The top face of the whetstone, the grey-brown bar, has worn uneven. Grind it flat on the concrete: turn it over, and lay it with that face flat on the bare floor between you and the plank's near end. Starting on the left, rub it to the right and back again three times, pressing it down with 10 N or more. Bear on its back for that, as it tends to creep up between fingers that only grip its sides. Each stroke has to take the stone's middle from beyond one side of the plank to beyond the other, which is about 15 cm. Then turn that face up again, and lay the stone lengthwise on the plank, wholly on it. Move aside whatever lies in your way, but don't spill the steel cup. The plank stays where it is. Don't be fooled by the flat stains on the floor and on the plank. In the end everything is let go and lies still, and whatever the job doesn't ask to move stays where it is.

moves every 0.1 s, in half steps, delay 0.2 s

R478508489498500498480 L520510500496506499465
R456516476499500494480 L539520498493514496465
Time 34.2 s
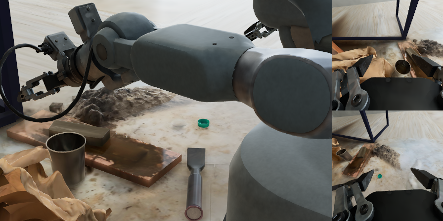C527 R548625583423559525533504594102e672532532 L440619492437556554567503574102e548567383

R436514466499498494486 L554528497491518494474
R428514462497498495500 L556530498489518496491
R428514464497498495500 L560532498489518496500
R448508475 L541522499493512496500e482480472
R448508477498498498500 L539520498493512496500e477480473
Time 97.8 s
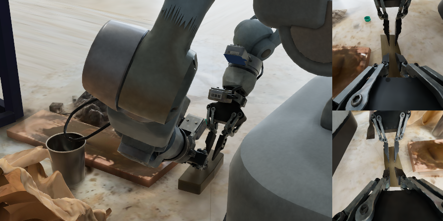C527 R526669509464571440415501553016e623559571 L523671505538568563584502446017e498563387

R475494464e492518480 L472528441489498502500
R477496464e492518480 L472526441491500502500
R477496464 L470526438491500502500
R476496468 L470526438491498502500
R477496466 L470526438491498502500
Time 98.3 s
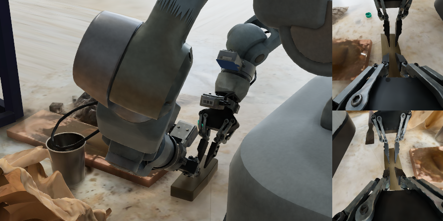C527 R521669501464571440415501553016e620564567 L518671497539568563585502447017e496559383

R477496466 L470526438491498502500
R477496466 L470524438489498502500
R476496468 L472524439489500502500
R476498468 L472524441491500502500
R476498468 L472524441491498502500e504486482
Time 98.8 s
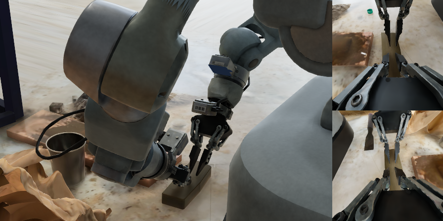C527 R517668494464571440415501553016e617567564 L513671490538568563585501447017e495555380

R476498468 L470524438491498502500
R476498468 L472524439491500502500
R478500469 L470522438491500502500
R478500469 L472522439491498502500
R478498469 L472522439491498502500
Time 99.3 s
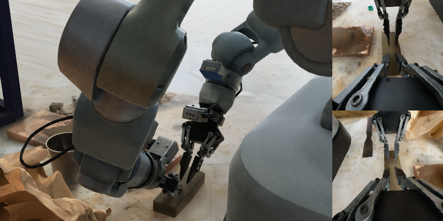C527 R512669486464571440415501553016e613571560 L508671482539568563584502446017e495552377

R480494471 L474522441491498502500
R481492473 L474522441491498502500
R485496483 L481524453491500502500
R485494485 L483524455489500502500
R487496485 L481522453489500502500
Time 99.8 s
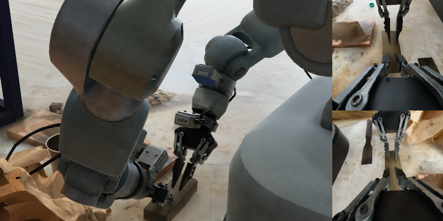C527 R508668480464571440415501553016e610573557 L504671475538568563585502447017e494549374

R485496483e495508485 L478522448491498502500
R489500485e497508485 L483520455491498502500
R492500488 L480526451491498502500
R492500490 L483524457492498500500
R490498488 L486524462492498500500
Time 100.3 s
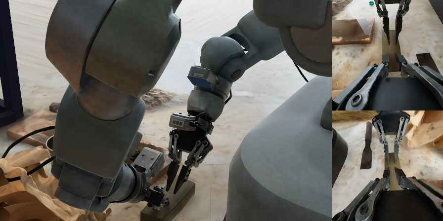C527 R506668477463571440415501553016e608575554 L502671472538568563585502447017e493548374

R489498485 L484522460491500502500
R489500485 L483522457491500502500
R490502490 L484522460491500502500
R495502495 L489522467489498502500
R495502497 L490522469489498502500
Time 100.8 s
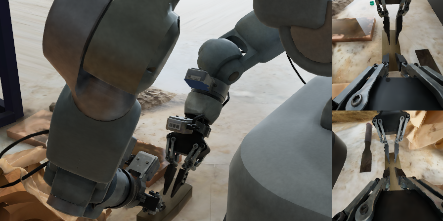C527 R504668474464571440415501553016e607576553 L500671469538567563585502447017e493547373

R493502494 L490522469491498502500
R493504492 L490522469491498502500
R500500500 L500500500500500500500
R500500500
L499502496
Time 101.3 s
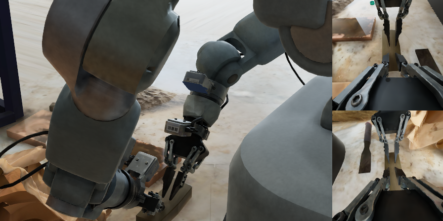C527 R504669474464571440415501553016e606576552 L500671469538567563585502447017e493547373

R497498495 L499502496
R497498497 L499504496
R497498497 L498504498
hold
hold
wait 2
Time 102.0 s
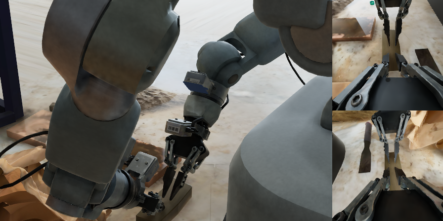C527 R504669474463571440415501553016e608575553 L500671469538567563585502447017e492546373

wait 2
R509490514495504497500 L498496498491498504500
R518480528489508496500 L498490498484496509500
R527470547485512495500 L502488502481498512540
R530462549481514492500 L508484512481498510540
R524468542485510495500 L511484517486498507540
R524468542484510497500 L510486519491498506535
R529462545481512494500 L509492516491498506524
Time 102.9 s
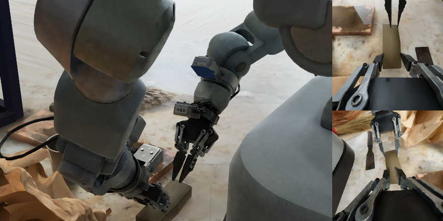C527 R509662483461565434421513559016e616571558 L500670469530581551586500450058e492543371

R527472545485512493500 L509494516493500505512
R524470542487512495500 L508500518495500503500
R527466538485510495500 L505508515495498505500
R526472542487510495500 L505510513495498503500
R511484525492506498500 L506502511
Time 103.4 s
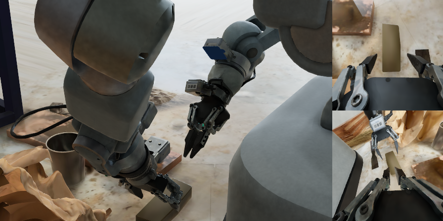C527 R516654493457556429428526564016e624566562 L501671470524586544587501451082e492544371

R513488517492504498500 L502506509
R513484517490504498500 L501510504
R517490524495506497500 L501512504
R512490519495504497500 L499508506
R510488512495502497500 L499506506
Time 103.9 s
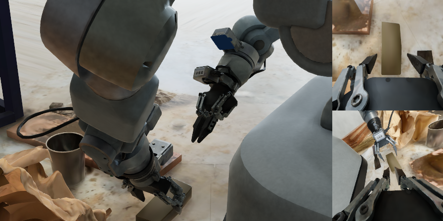C527 R519650499455552427432533566016e629562564 L501673471524587543587500451082e492546373

R505490513496504499500 L501504506
R507492514 L501506504
R508492510496502499500 L501504506
R506490511494502499500 L499504506
R506496509 L499502506
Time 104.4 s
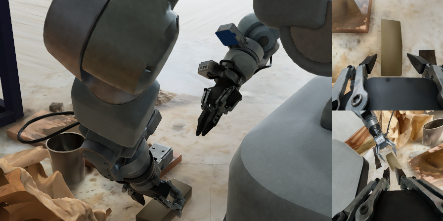C527 R521647502453549427434536566016e631560565 L502675471524587543587500451082e493547373

R505500505 L499500506500502500460
L501498506500502500460
L500498508502500500460
L501498504502500500477
L501498504500500500478
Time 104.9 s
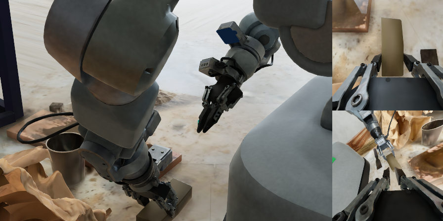C527 R522647503453548426435537566016e632560566 L501676471524587543587500451053e492548374

L501498504500500500478
L501498504
L502498502
hold
hold
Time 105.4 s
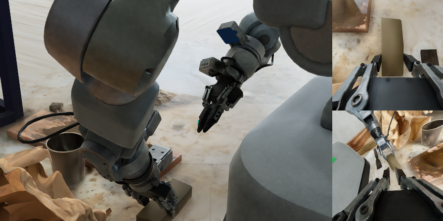C527 R522647503453548426435537566016e632560566 L501676471524587543587500451053e492547374

hold
R499496504497504497540 L501476504
R498492510491508496540 L501454504500498498490
R497490514485510495540 L501436516505492487490
R496492518483512494536 L502430527507486479490
R497496516489510496524 L497450522505488485490
R497494514487510495513 L499462524506486481490
